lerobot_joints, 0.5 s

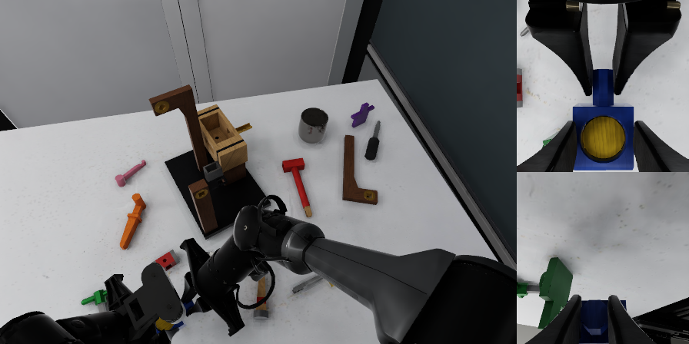R joints 38 110 -63 56 48 63, 226 38 76, -18 59 -79, -90 -41 -11, 16. L joints -44 81 -40 -8 30 20, 203 79 98, 25 -32 -91, -90 -42 -10, 40. Camera 81 -54 646, 57 -9 -81, -16 -99 0
{"right_j1.pos": 37.7, "right_j2.pos": 109.6, "right_j3.pos": -63.5, "right_j4.pos": 55.5, "right_j5.pos": 48.3, "right_j6.pos": 63.4, "right_grip.pos": 15, "left_j1.pos": -44.4, "left_j2.pos": 81.2, "left_j3.pos": -40.0, "left_j4.pos": -8.3, "left_j5.pos": 29.7, "left_j6.pos": 19.9, "left_grip.pos": 38}

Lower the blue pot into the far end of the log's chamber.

{"right_j1.pos": 37.6, "right_j2.pos": 109.4, "right_j3.pos": -63.5, "right_j4.pos": 55.5, "right_j5.pos": 48.4, "right_j6.pos": 63.0, "right_grip.pos": 0, "left_j1.pos": -44.9, "left_j2.pos": 79.7, "left_j3.pos": -42.1, "left_j4.pos": -6.9, "left_j5.pos": 32.6, "left_j6.pos": 18.2, "left_grip.pos": 37}
